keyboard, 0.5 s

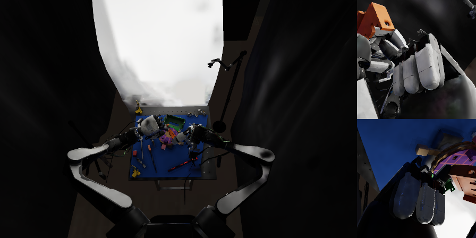R -8 1061 520, -89 36 29, -46 -72 -52, 33, tips 47 103 67, 49 44 73, 27 75 4, 40 74 -11, 54 71 -26. L -70 1036 569, 77 61 -21, 64 -73 24, 17, tips 31 -96 70, 28 -55 72, 13 -73 13, 26 -76 -3, 41 -77 -15. Camera 1206, 0 85 53, 100 0 0

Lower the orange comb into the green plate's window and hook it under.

R> x33 L> d7 f8 w6 x3
